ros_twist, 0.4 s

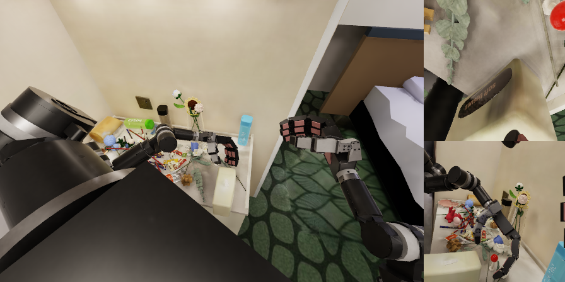R 545 75 414, 10 83 54, 54 41 -73, 83, tips -31 89 164, -3 175 199, -8 200 174, -6 219 146. L 490 297 128, -4 -100 1, -45 3 89, 94, tips -28 -96 160, 11 -196 198, 4 -220 173, 3 -235 141. Base. Head 39 49. Camera 99 39 819, 52 41 -75, 63 -78 0

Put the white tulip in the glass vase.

right_twist: {linear: {x: 0.000, y: 0.000, z: 0.000}, angular: {x: 0.00, y: 0.00, z: 0.00}}
right_gripper: {position: 0.082}
right_thumb: {thumb_x: 0.000, thumb_y: 0.000, thumb_z: 0.000}
right_index: {index_x: 0.000, index_y: 0.000, index_z: 0.000}
right_middle: {middle_x: 0.000, middle_y: 0.000, middle_z: 0.000}
right_ring: {ring_x: 0.000, ring_y: 0.000, ring_z: 0.000}
left_twist: {linear: {x: 0.022, y: 0.048, z: -0.002}, angular: {x: 0.00, y: 0.00, z: 0.00}}
left_gripper: {position: 0.093}
left_thumb: {thumb_x: 0.000, thumb_y: 0.000, thumb_z: 0.000}
left_index: {index_x: 0.000, index_y: 0.000, index_z: 0.000}
left_middle: {middle_x: 0.000, middle_y: 0.000, middle_z: 0.000}
left_ring: {ring_x: 0.000, ring_y: 0.000, ring_z: 0.000}
cmd_vel: {linear: {x: 0.000, y: 0.000}, angular: {z: 0.000}}
head: {pan: 0.00, tilt: 0.00}
